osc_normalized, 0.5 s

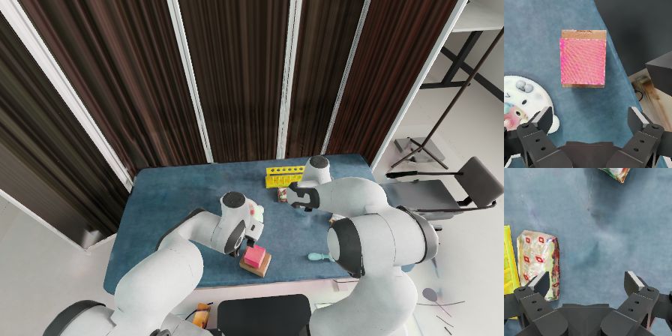R 541 -241 142, 11 -1 -99, -99 6 -11, 85. L 326 70 197, 0 0 -100, -90 45 0, 85. Camera -84 22 1152, 64 -1 -76, -6 -100 -3

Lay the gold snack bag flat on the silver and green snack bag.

[0.295, 0.171, -0.105, 0.001, -0.062, -0.036, -1.00, 0.062, 0.279, 0.083, 0.000, 0.000, 0.000, -1.00]
